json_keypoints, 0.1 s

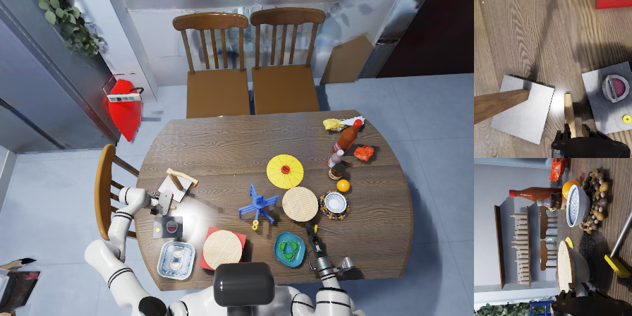R 285 -311 66, 97 20 -11, -11 -3 -99, 18. L 419 344 58, 15 -4 -99, -95 28 -15, 28. Camera 71 -10 1302, 42 -1 -91, -5 -100 -2
{"right": {"points": [167.8, -335.4, 78.8, 286.6, -310.5, 84.4, 282.5, -311.4, 46.7]}, "left": {"points": [401.5, 348.4, 176.8, 396.8, 350.6, 54.5, 441.9, 337.2, 61.8]}}

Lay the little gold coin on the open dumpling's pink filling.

{"right": {"points": [167.9, -335.4, 78.8, 286.7, -310.3, 84.2, 282.6, -311.2, 46.8]}, "left": {"points": [384.5, 355.0, 179.0, 378.1, 360.1, 57.0, 420.2, 340.4, 63.0]}}
